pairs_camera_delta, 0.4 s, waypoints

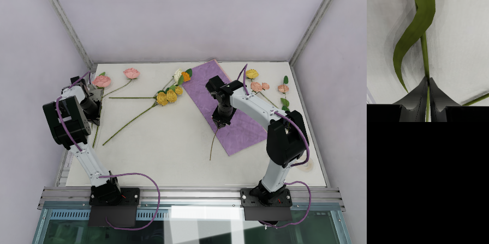R 160 14 958, 12 33 94, -85 -45 27, 4. L -415 4 1070, 3 35 93, 100 -1 -3, 4. Camera 950, -2 -49 -87

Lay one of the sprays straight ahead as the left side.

R: position x=-1 y=-1 z=+0 rotation rx=+0.3 ry=+0.0 rz=-0.7 grip=-4 | L: position x=-3 y=+2 z=+4 rotation rx=+0.6 ry=-0.2 rz=+0.3 grip=-4
